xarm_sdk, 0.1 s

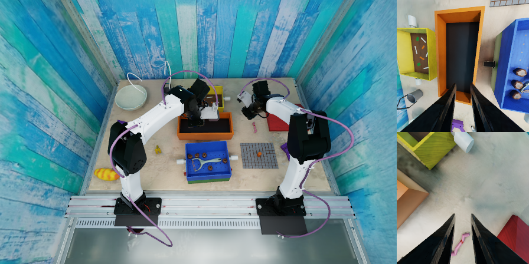R 464 -206 64, 44 19 -88, 63 -76 15, 25. L 345 36 154, 22 -22 -95, -97 -9 -21, 25. Camera -108 22 852, 49 3 -87, 1 -100 -2
right.set_servo_cartesian([463.6, -206.1, 64.4, 170.5, -27.0, 44.1])
right.set_gripper_position(232)
left.set_servo_cartesian([345.5, 36.2, 154.1, -167.7, -13.5, -87.8])
left.set_gripper_position(238)

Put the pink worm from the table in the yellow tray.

right.set_servo_cartesian([443.5, -220.3, 76.9, 172.5, -24.9, 34.3])
right.set_gripper_position(225)
left.set_servo_cartesian([294.0, 38.1, 158.1, -171.9, -9.1, -83.5])
left.set_gripper_position(226)
